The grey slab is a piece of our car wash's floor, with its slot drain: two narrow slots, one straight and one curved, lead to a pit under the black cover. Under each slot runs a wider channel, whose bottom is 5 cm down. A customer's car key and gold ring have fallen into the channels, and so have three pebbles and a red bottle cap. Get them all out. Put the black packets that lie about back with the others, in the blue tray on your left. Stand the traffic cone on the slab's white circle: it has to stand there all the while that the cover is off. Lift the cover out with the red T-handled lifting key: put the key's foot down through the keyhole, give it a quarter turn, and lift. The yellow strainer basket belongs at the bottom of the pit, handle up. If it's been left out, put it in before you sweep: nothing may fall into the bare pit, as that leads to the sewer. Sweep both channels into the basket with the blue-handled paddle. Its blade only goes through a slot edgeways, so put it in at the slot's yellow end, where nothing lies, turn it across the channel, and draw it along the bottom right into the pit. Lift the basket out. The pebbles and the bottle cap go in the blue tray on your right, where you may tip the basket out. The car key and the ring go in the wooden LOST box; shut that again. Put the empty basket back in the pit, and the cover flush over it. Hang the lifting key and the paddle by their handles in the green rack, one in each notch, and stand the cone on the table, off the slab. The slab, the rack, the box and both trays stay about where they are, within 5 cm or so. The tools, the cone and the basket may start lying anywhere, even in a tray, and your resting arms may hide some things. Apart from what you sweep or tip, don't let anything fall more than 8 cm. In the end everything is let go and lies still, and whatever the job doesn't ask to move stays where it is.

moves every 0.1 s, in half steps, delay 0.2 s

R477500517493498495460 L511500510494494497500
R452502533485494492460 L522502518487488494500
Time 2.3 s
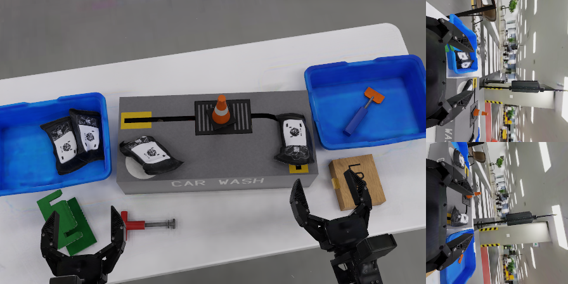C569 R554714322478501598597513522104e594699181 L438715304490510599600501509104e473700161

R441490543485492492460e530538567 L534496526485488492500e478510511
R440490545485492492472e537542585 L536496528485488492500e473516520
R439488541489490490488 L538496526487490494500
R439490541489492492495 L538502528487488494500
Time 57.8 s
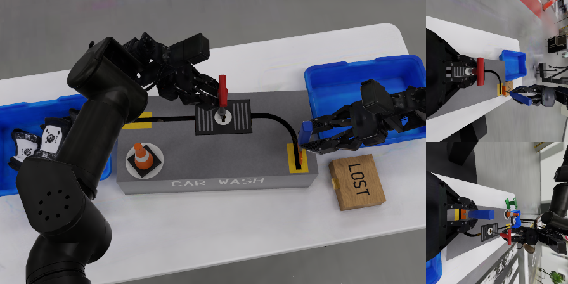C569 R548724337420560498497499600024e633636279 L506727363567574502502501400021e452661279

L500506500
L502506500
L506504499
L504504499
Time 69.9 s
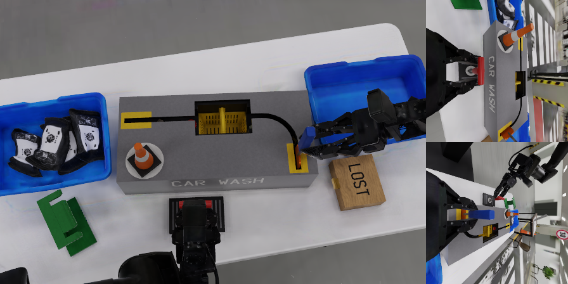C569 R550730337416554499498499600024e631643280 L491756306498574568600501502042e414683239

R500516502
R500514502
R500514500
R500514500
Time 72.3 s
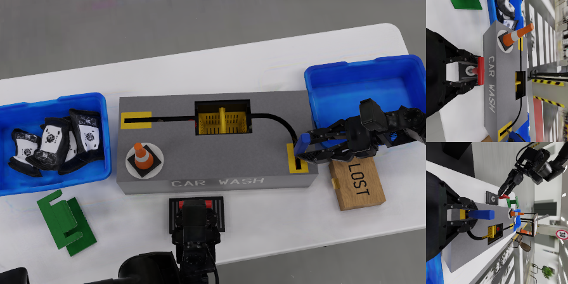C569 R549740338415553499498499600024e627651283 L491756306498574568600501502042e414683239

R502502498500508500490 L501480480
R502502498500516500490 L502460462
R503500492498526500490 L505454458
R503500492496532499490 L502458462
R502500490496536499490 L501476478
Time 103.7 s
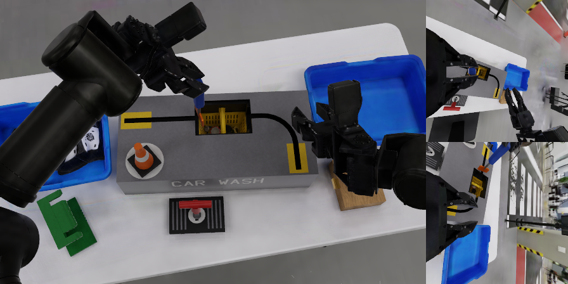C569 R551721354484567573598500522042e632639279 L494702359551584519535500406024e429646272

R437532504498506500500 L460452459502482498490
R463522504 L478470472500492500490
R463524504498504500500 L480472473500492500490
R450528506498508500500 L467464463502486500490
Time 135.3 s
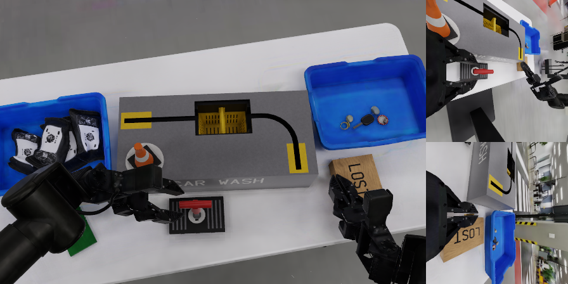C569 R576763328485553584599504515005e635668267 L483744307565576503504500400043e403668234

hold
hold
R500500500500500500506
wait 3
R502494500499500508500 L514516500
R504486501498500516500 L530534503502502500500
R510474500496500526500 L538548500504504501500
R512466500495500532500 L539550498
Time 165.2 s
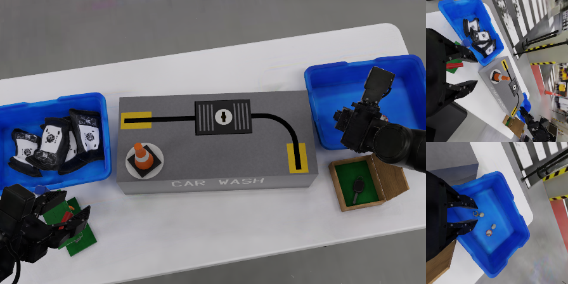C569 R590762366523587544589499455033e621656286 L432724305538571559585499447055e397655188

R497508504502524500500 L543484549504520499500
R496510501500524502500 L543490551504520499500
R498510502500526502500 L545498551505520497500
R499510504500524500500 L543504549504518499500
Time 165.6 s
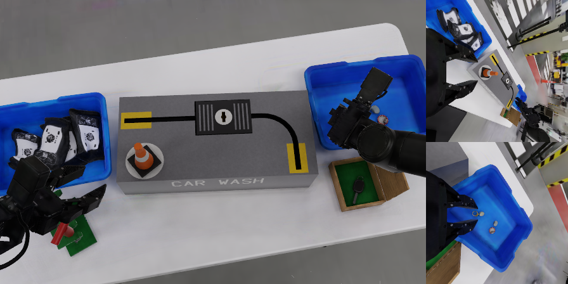C569 R589764367531586540580499440033e616660288 L442719316548567556576500435055e393646203

R499518506500526500500 L540510543502518498500
R501520506500526500500 L535508538500516498500
R501516504500518500500 L522508526500510500500
R505520505500510500500 L510504512
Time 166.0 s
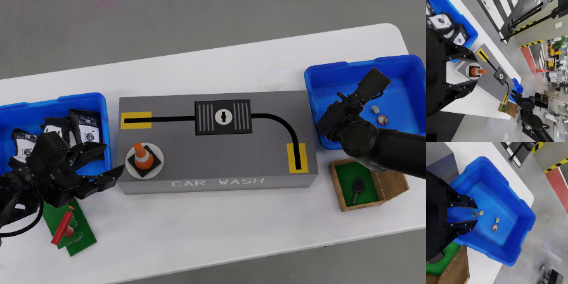C569 R589768368538586533566500425033e610664291 L452719327558564551566500425055e394636221

R507524505 L502502502
R505524505
R504514503
R502512500
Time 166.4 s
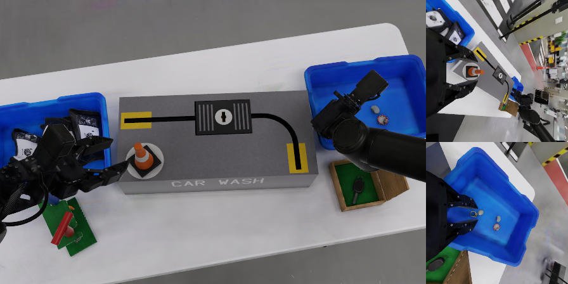C569 R590771369540586532563499423033e606667291 L453719329559564550564501423055e395634226

R498512500
R498512500
R498514500
R498514500
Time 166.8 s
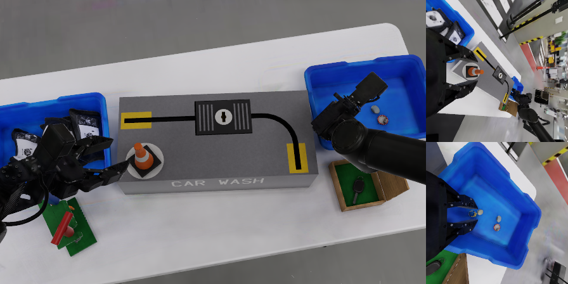C569 R591774369540586532563499423033e604669291 L453719329559564550564501423055e395634226

R498514500
R498508500500500500467
R499506496500500500468
R499502492498500502477
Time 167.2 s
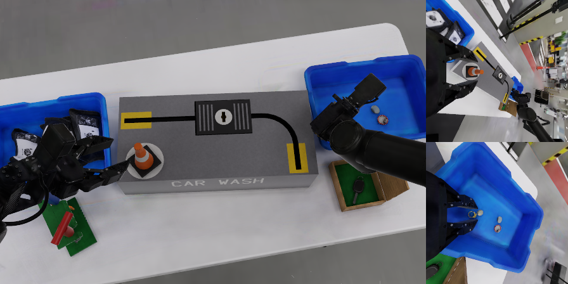C569 R591776370540586532563500422024e603670291 L453719329559564550564500423055e395634226

R499502492498500500481
R499502494498500500481
R499502494498500500481
R499502496
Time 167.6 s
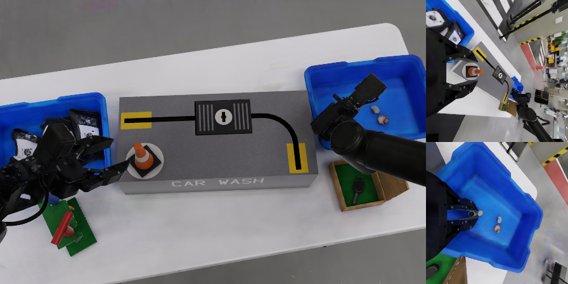C569 R591776370539586532563500423021e603670291 L453719329559564550564500423055e395634226

R499502496
R499502496
R499502496
R499502496
R499502496
hold
R498472498 L515514510
R498442498500498500490 L527528520
R498448510 L521524511
R499450508504484503490 L522528514
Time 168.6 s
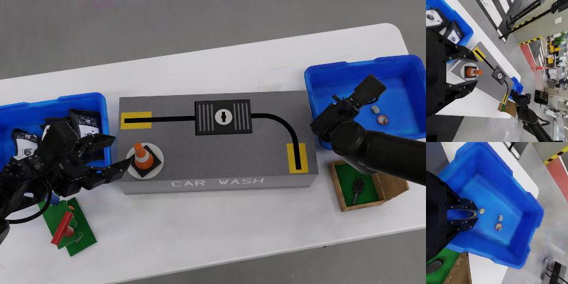C569 R591773367540587530563498423021e605668291 L455720331559564550564501423055e396634229

R498444500502468500490 L531536525
R504440503502464500490 L531536519
R496450499502462502490 L518528513
R499458494504462501490 L507514507500500500460
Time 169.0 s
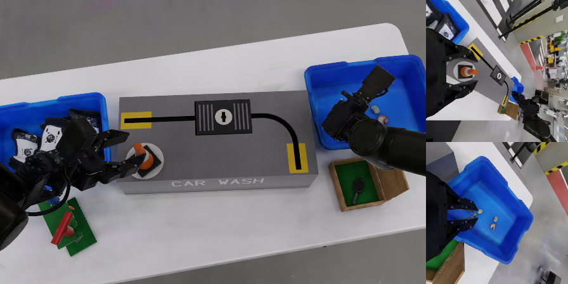C569 R591762367533587537577498436021e616660288 L461727335559564550564501423055e399634238

R500460490504462501490 L502506500500500500460
R495466477502462500490 L498502500500500500460
R498468471502462500490 L500502500500500500473
R499478455502462502490 L500502500500500500481
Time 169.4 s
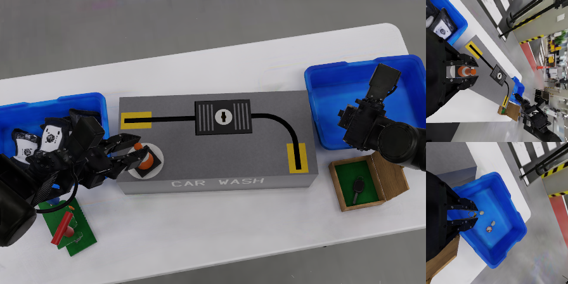C569 R591755364521586546592499460021e627652282 L462728336559564550564501423019e400635241

R500480447502464500490 L500502498500500500481
R500490435500464500490 L500502498500500500481
R496494435502466502490
R499496453502478502490
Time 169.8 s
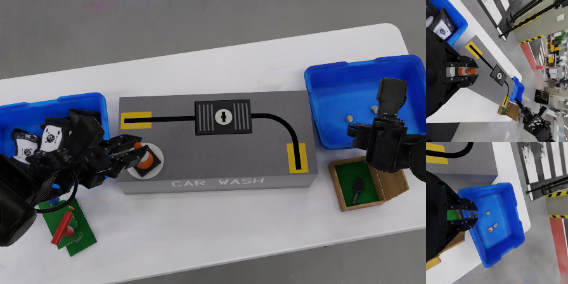C569 R590752352508586550599499487021e637648273 L462728336559564550564501423019e400635241

R497504453502476500490
R496510447502468500490
R501514456500480500490
R501528480502488500490
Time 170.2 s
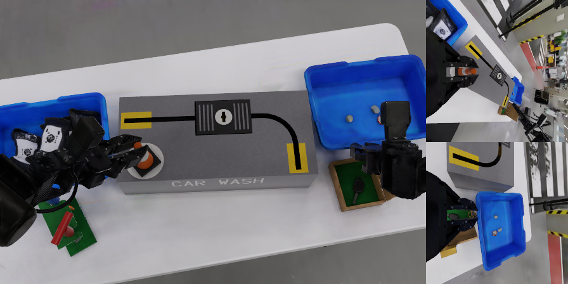C569 R590754342499586551600499505021e643647265 L462728336559564550564501423019e400635241

R495542491502488502490
R504538488498492500490
R504530501
R501530506
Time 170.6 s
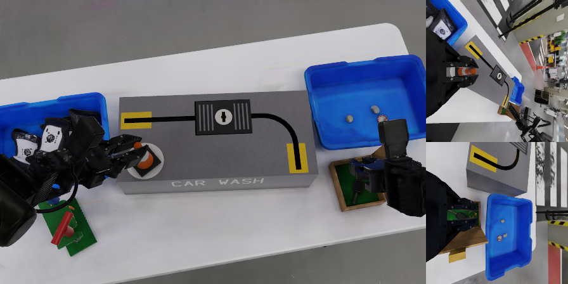C569 R590761336493587549599499515021e644649263 L462728336559563550564501423019e400635241

R502532502
R502518502
R499512504
R499512506
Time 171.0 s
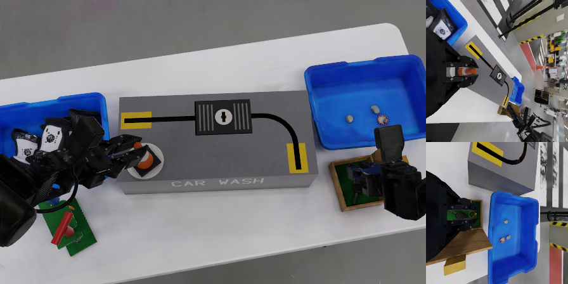C569 R590767336493587549599499516021e642651265 L462728336559563550564501423019e400635241

R499514506
R501514506
R499512506
R501512504
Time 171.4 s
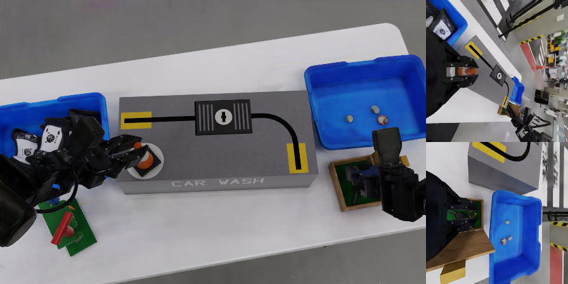C569 R590769336493587549599499516021e641652267 L462728336559563550564501423019e400635241

R499508506
R499504506502500500514
R499498506502500500509
R501496506502500500507
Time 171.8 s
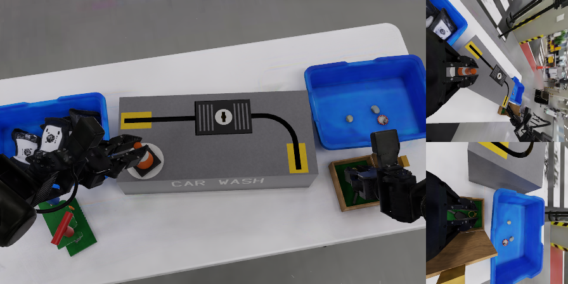C569 R590772336493587549599499516021e640653268 L462728336559563550564501423019e400635241

R499496506
R499496506
R499496506
R501498504
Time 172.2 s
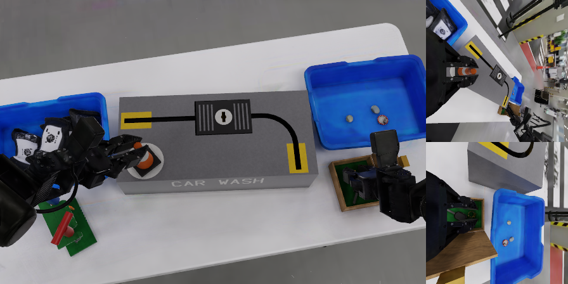C569 R590772336493586550599499516028e641652267 L462728336559563550564501423019e400635240

R501498504
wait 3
R503470482 L500470500
R506438464 L500438500
R508430461502500502472 L502442484502492498490
R511434467504500503472 L504464462504484499490
R517436468504500501481 L505484440502482498490
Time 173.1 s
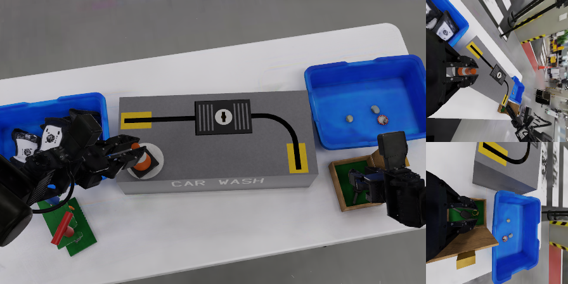C569 R592763331493586550599499516020e645650259 L461722334557564551566501425019e398633235

R507454479 L508482463504488499490
R513456482502502502500 L510484461502488498490
R522446473504502501500 L504490448502482498490
R529438472506502501500 L508492436503480496490
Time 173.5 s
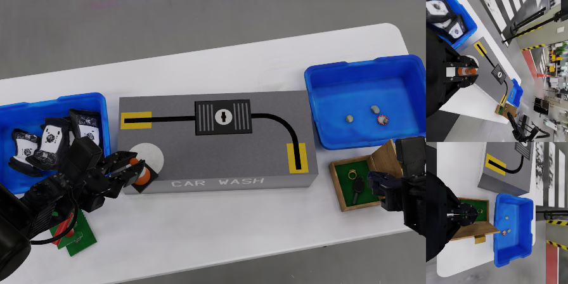C569 R596754326493585552599499515000e651647247 L462721324552565556573500432019e395635223

R515456480 L508490459505488497490
R521456485504500501500 L509504467504490499490
R530448478506502501500 L502522464504486501490
R536442477508504501500 L506532450500484498490
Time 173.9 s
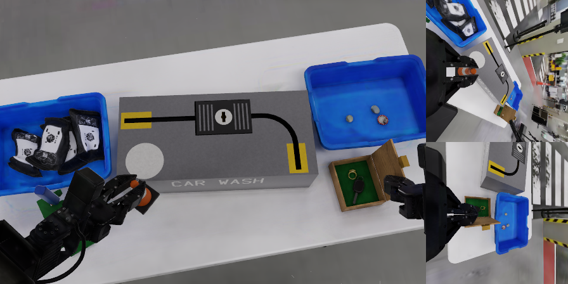C569 R601744321493584554599499514000e653647232 L462722313545564562581500441019e393643208

R521460485 L506522464500488498490
R530488505506500501500 L504534485
R544508517508502501500e496512475 L501554496
R562520520508506501500e495514477 L495574491500498500490
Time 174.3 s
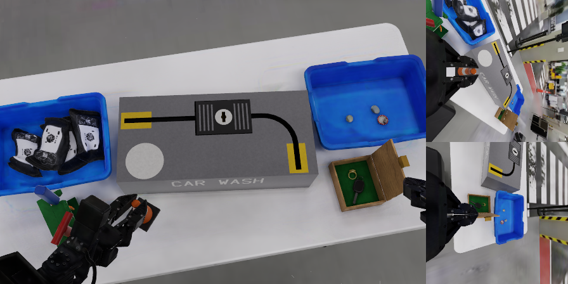C569 R607736317494582557599499513000e653647218 L463728305540563567586500449019e394649201

R535514511504504501500 L497550491
R526528518502504500500 L497548493e502496551
R521544532506502501500 L499548506e507504562
R529558535 L497560504
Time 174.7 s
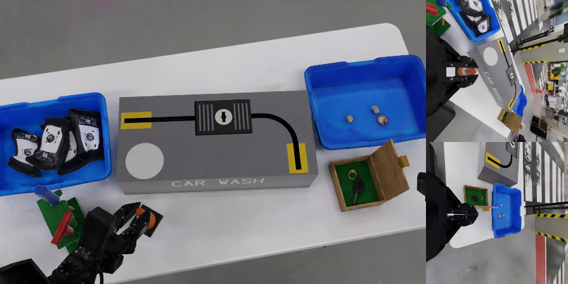C569 R616738321495579561599499510000e653648216 L463740304539563567586500450019e393644213

R519544519500502500500 L500540502
R482516509 L499540504
R447502504502500500500 L500544510
R423490498 L499542506
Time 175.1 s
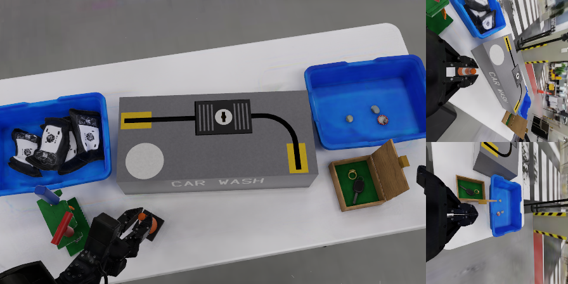C569 R620746327496577564600499508000e654649223 L463750303539563567586500450019e395646224

R423490486 L499530504
R443490487 L501512508
R443502489 L499504508502500500531
R435512490 L495502505500500502531
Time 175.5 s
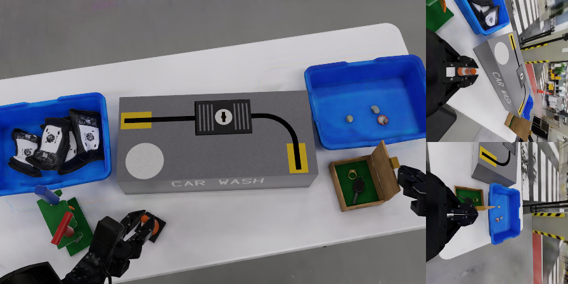C569 R607744326495576564600499509000e653649229 L463757304540562567586500449019e397649231

R441512489 L495500505500498502527
R448522486 L501494508502498500510
R443534487 L503494509
R452534482 L503496507
